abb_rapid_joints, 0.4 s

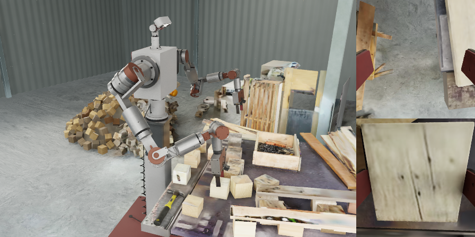R joints 132 -72 -125 -85 34 106 33, 453 -264 85, 12 1 -99, -1 -100 -1, 84. L joints -93 -47 89 -109 -45 97 -3, 428 662 170, 16 -3 -99, -17 -99 0, 84. Torso joints 205. Base. Head 0 57. Camera 684 -1696 950, -29 89 -34, 95 31 0
T_ROB_R: MoveAbsJ [132.4,-72.3,-124.7,-85.5,34.4,105.5,33.1], vmax, fine, tool0;
T_ROB_R: g_MoveTo 84.0;
T_ROB_L: MoveAbsJ [-92.7,-46.7,89.2,-108.5,-45.3,97.1,-2.7], vmax, fine, tool0;
T_ROB_L: g_MoveTo 84.0;
Set_torso [205.0];
Set_base [0.0,0.0,0.0];
Set_head [0.0,57.3];

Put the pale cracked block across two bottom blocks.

T_ROB_R: MoveAbsJ [132.4,-72.5,-125.1,-85.2,34.0,105.4,33.2], vmax, fine, tool0;
Set_head [0.0,57.2];
